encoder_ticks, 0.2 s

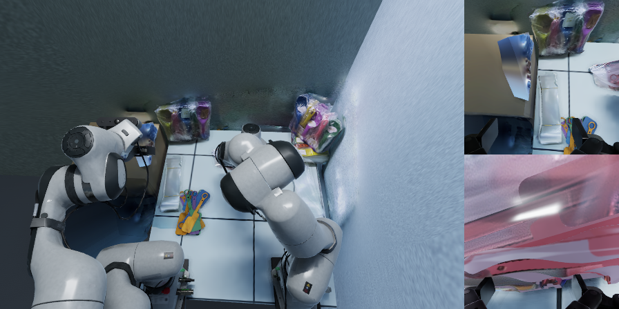R joints -121 -32 143 -131 40 151 -6, 491 -100 -2, 1 -1 -100, -7 -100 1, 90. L joints 4 -64 6 -160 3 124 7, 350 314 404, 49 1 -87, -1 -100 -2, 90. Camera -130 -21 1143, 53 0 -85, -1 -100 -1
672,1686,3680,563,2502,3763,1981,90,2093,1317,2117,232,2085,3460,2127,90

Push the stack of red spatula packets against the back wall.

655,1676,3669,599,2489,3726,1979,90,2093,1317,2117,232,2085,3460,2127,90
